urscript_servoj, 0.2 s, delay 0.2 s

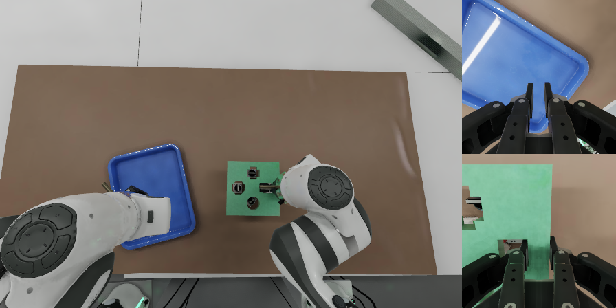R joints 35 -1 -7 -128 1 127 29, 451 -154 98, -1 0 -100, -1 -100 0, 27. L joints -30 -19 -1 -131 0 113 17, 403 198 191, 0 -1 -100, -71 -70 1, 16. Camera 461 8 751, 15 -2 -99, 0 -100 2
servoj([0.6084, -0.0133, -0.1176, -2.2394, 0.0184, 2.2119, 0.5122]) # right
rq_move(178) # right
servoj([-0.5306, -0.3245, -0.0192, -2.2937, -0.0023, 1.9800, 0.3007]) # left
rq_move(210) # left

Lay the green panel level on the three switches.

servoj([0.6002, -0.0040, -0.1143, -2.2408, 0.0145, 2.2230, 0.5070]) # right
rq_move(254) # right
rq_move(209) # left
